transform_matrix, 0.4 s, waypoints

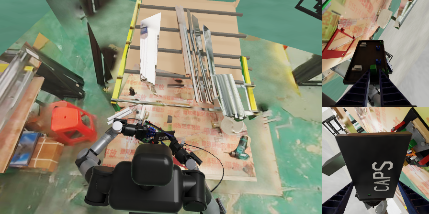R 314 -71 189, 73 63 -26, -51 24 -83, 90. L 331 -12 215, 2 -96 -28, 50 -24 83, 20. Camera 10 -49 1379, 42 1 -91, 5 -100 1
right matrix: 0.454 -0.506 0.733 0.314 -0.741 0.243 0.627 -0.071 -0.495 -0.828 -0.265 0.189; gripper: 0.090
left matrix: 0.864 0.503 0.021 0.331 0.160 -0.235 -0.959 -0.012 -0.477 0.832 -0.284 0.215; gripper: 0.020

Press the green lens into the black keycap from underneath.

right matrix: 0.454 -0.507 0.733 0.314 -0.741 0.242 0.626 -0.071 -0.495 -0.827 -0.266 0.189; gripper: 0.077
left matrix: 0.864 0.504 0.020 0.330 0.160 -0.236 -0.959 0.026 -0.478 0.831 -0.284 0.225
